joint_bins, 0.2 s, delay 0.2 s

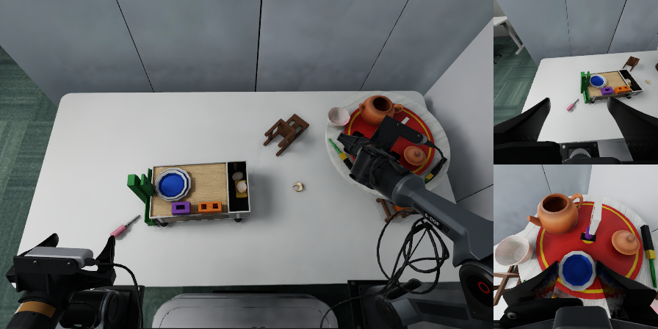R joints 22 89 -47 -58 44 98, 348 -310 159, 54 -39 -75, -59 -81 0, 64. L joints -1 1 -29 1 64 1, 107 303 266, 84 -2 -54, -5 -100 -4, 100. Camera 2 12 837, 41 -2 -91, -1 -100 1

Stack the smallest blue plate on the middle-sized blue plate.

151 132 118 135 128 115 152 128 128 128 128 128 128 255
